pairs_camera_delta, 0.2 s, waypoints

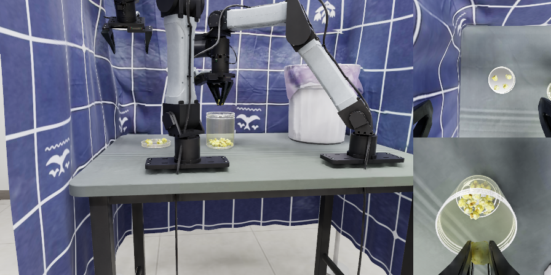R 44 -120 913, 0 98 19, 48 -16 86, 17. L -240 -280 879, -5 78 63, 99 -3 13, 98. Camera 204, 1 -98 -19

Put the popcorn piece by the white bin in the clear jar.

R: position x=+0 y=+2 z=+0 rotation rx=+0.1 ry=-0.2 rz=+0.2 grip=-15 | L: position x=+0 y=+0 z=+0
